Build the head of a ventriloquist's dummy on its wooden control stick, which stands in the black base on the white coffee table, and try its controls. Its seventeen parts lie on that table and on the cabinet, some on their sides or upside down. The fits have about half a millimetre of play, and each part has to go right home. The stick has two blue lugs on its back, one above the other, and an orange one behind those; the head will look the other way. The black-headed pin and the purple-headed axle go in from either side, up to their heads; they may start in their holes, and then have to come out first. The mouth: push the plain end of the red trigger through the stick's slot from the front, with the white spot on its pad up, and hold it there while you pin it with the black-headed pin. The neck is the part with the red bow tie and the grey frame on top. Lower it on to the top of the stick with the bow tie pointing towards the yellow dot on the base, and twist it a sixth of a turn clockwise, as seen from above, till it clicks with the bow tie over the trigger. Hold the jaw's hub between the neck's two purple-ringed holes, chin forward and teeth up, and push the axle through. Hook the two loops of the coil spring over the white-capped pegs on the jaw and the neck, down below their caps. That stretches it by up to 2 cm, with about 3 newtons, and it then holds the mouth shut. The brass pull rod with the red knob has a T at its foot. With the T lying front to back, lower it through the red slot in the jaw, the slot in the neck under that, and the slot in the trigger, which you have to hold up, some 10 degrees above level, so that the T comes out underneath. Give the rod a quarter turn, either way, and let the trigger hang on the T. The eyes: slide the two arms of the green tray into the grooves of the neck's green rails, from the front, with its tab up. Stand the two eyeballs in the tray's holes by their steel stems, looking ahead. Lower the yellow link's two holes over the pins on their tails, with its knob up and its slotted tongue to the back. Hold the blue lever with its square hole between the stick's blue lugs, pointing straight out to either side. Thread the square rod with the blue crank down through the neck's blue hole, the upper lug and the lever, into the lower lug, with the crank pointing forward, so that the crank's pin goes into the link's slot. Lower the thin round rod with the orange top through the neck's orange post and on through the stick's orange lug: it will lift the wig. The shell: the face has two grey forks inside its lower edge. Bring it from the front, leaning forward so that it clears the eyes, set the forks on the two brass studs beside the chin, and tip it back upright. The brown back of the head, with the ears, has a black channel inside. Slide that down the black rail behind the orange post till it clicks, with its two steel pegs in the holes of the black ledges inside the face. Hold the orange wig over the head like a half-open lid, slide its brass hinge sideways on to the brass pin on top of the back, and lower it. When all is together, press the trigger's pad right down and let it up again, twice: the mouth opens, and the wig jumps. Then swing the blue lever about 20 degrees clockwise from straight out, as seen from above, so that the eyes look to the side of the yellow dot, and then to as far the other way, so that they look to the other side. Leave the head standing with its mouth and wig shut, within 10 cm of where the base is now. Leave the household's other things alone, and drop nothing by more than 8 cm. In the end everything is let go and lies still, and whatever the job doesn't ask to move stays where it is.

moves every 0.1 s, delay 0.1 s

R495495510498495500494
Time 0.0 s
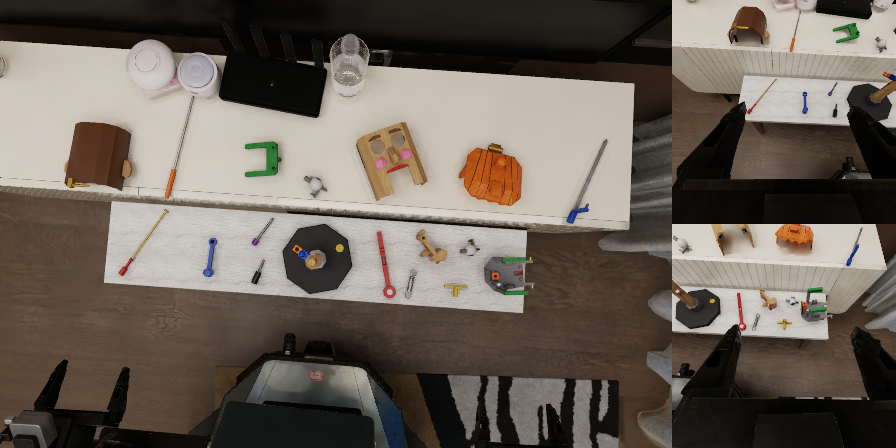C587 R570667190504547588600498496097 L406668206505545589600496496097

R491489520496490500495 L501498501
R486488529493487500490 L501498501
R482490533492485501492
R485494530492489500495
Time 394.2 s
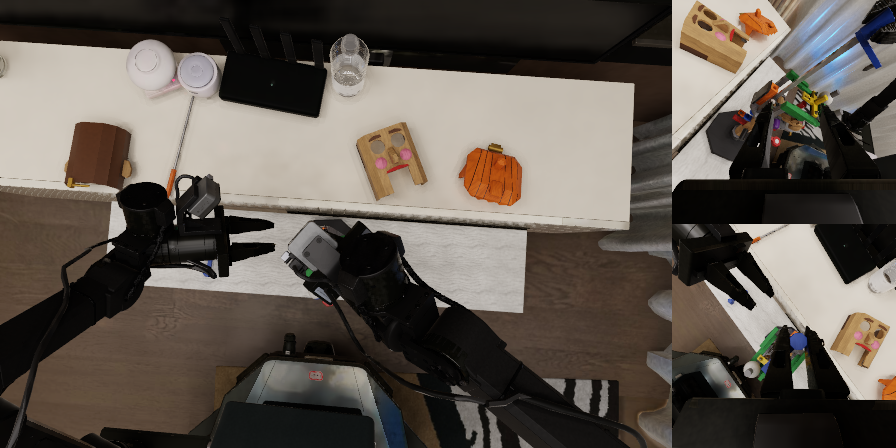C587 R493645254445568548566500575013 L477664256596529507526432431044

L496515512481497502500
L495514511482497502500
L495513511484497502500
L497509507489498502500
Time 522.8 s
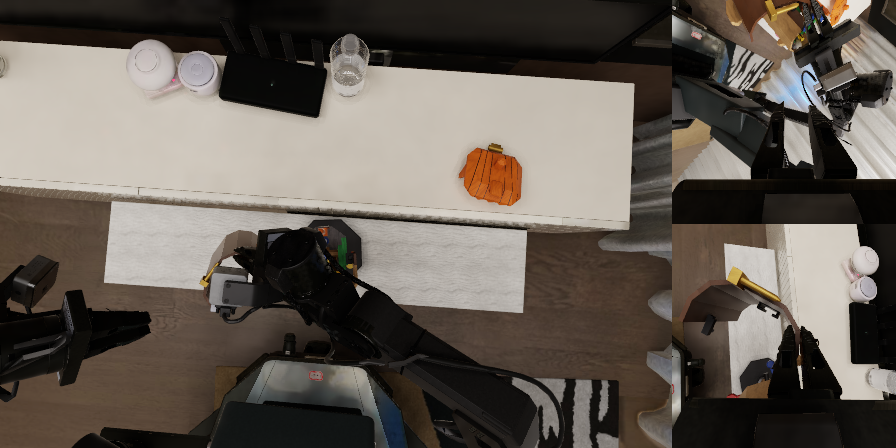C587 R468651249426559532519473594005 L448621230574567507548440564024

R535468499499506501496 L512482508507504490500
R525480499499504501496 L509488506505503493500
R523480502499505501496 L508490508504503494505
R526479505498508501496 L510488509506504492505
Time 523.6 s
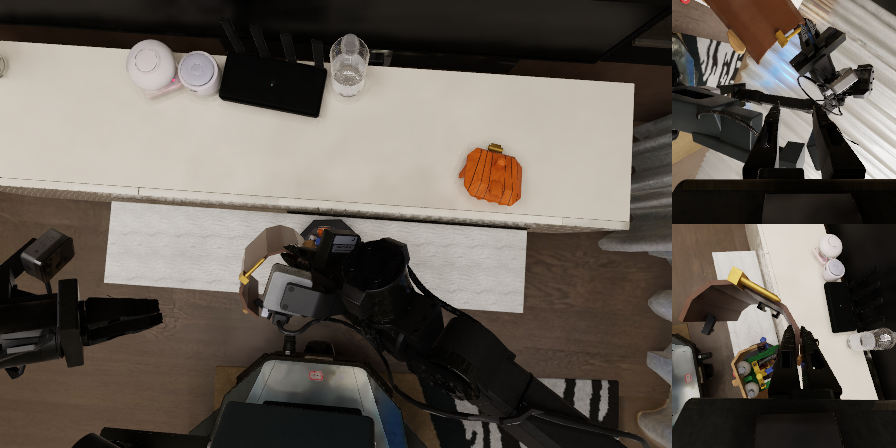C587 R487633251430558541536478591005 L456611235588548507539422549033

R523478518497513503496 L512489515508505491500
R522486519495515502496 L513492521509506490506
R521494520492517500496 L515492527512507488506
R516507517492515498496 L513503535512506490508
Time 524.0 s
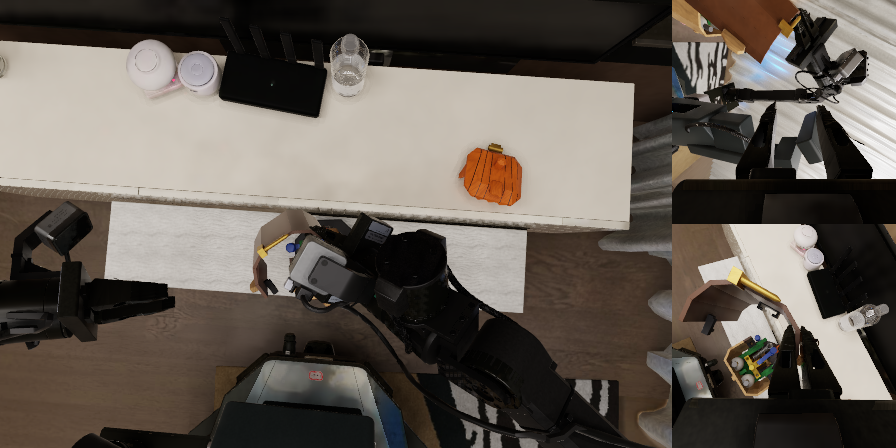C587 R496626258438559552555486582005 L461606242595532503529411534040

R510515514492513498496 L511512537511506491505
R507519510492511497496 L508515534508504493500
R505520509492510497496 L506521530504502496500
R504522508492509497496 L505526527502502498500
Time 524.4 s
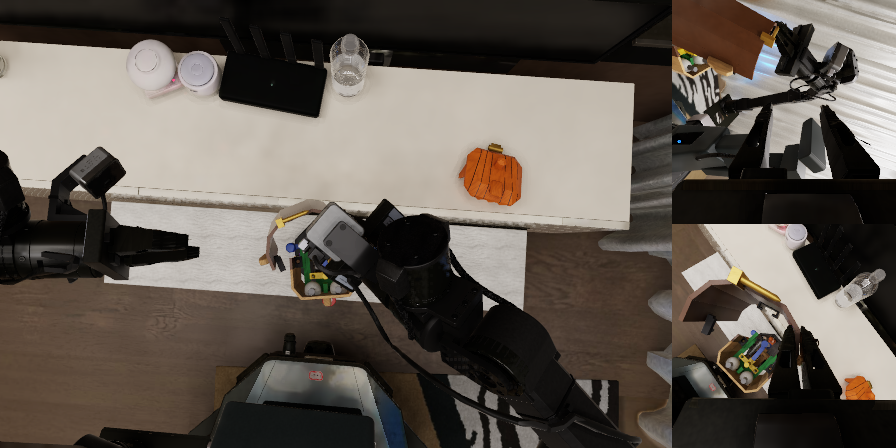C587 R500630261446564555567493574004 L465610253597523500522405523045

R505523508493509496496 L505529527502502499500
R503519506495507497496 L504523520
R502520505494507497496 L504525516498500500500
R504524505493508496496 L505529515497501500500
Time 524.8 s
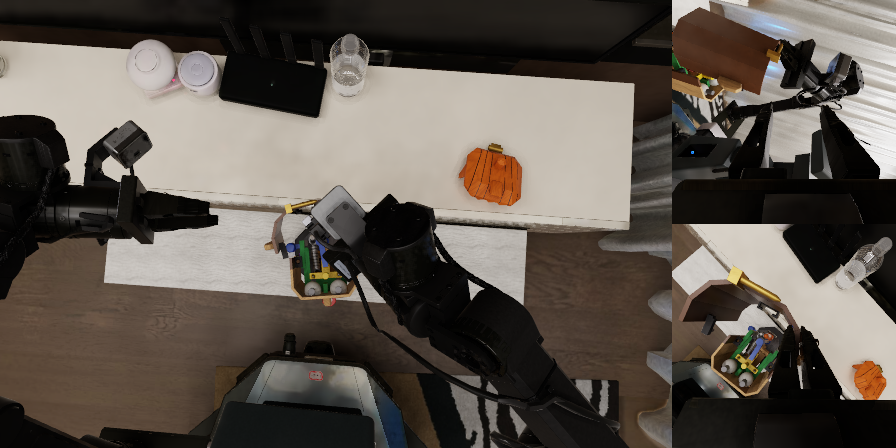C587 R502636264454570555575497566004 L467620261598521498521404521045

R505528506493509495496 L505534516496501501500
R503523504494507496496 L505530513495500501500
R501521502495505496496 L505531511495500501500
R502520503496506497496 L505532510495500501500
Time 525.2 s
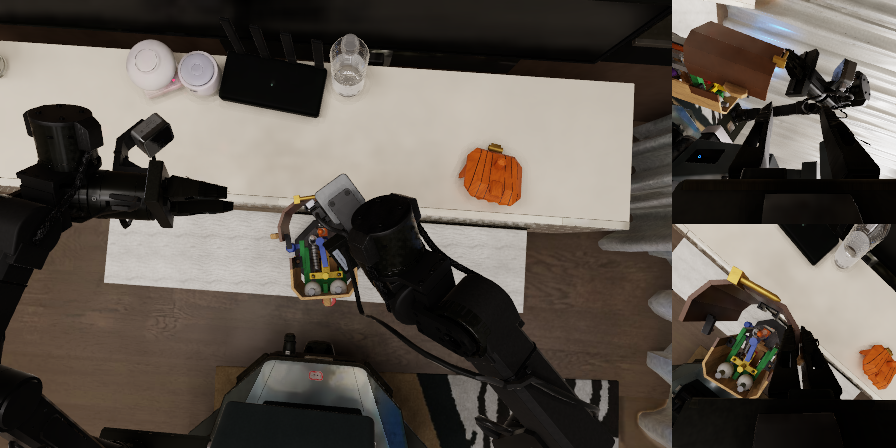C587 R504643265464576553582498558004 L469632267598522496522406525045

R503521503495506497496 L506536511494500501500
R502517502496504497496 L504529508495500501500
R501511501498502497496 L504532507494501502500
R500506500 L504534507495501502500
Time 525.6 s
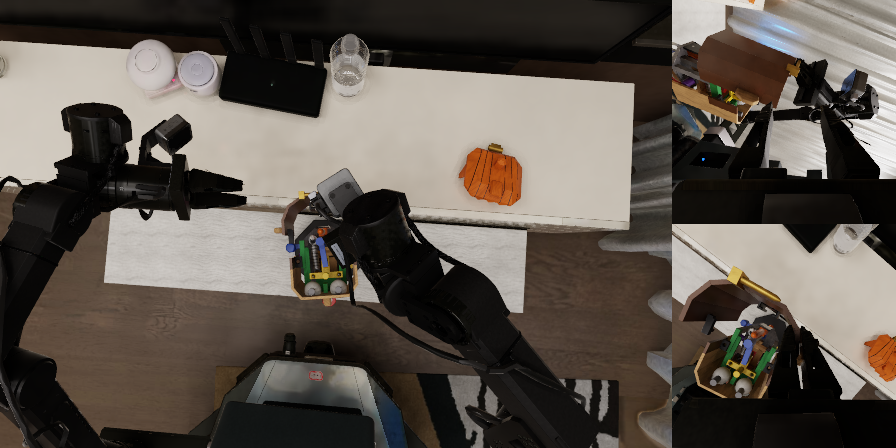C587 R504648266468579552585499553004 L471641270597522495523407530045

R500503500 L505538508495500501500
R500503500 L504530506495500501500
R500502500 L503530503495500501500
L503530503495500501500
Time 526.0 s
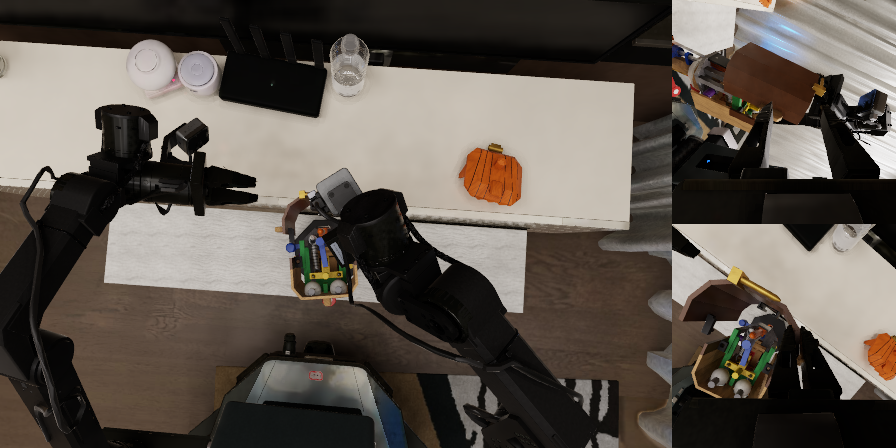C587 R505648266469579553585498552004 L473654272597524492525410535045

R500502500 L503530502495501501500
R500503500 L503527502496501501500
L502520502497500501500
L501514501
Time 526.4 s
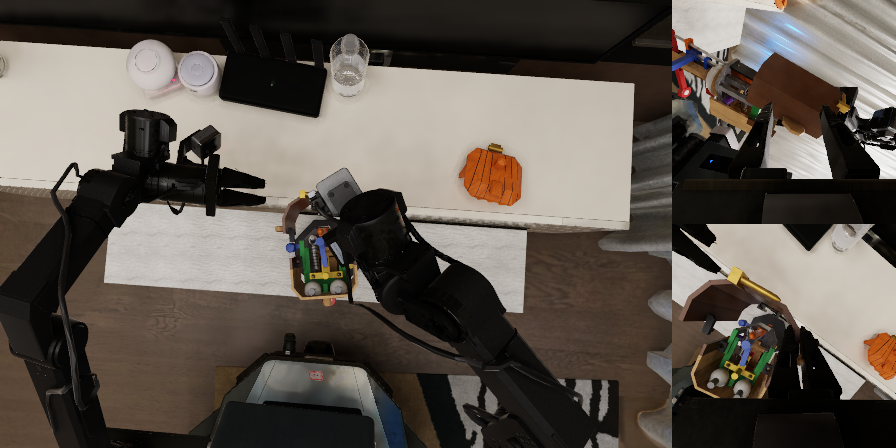C587 R505649266470580552585498552004 L474665273596524490526413541045

L501511501499500501500
L501511501
L501510500498500501500
L501511500
